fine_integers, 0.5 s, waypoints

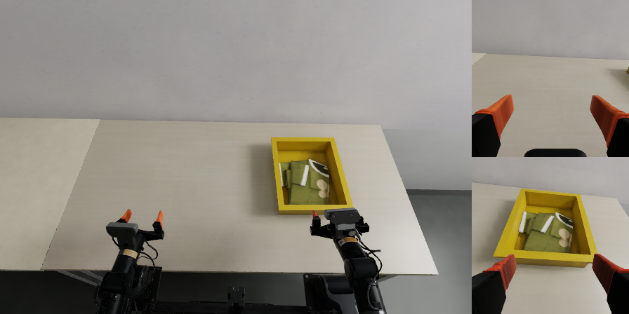R 198 -301 211, 86 1 -51, 8 -99 11, 100. L 178 298 173, 97 -3 -23, -2 -100 7, 100. Camera -138 0 996, 56 1 -83, 5 -100 2
19757,-30086,21135,26726,1894,15297,9980,17819,29758,17346,24137,425,19109,9980

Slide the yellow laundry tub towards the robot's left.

30864,-29314,21700,30056,806,8415,9980,17819,29758,17347,24136,426,19110,9980
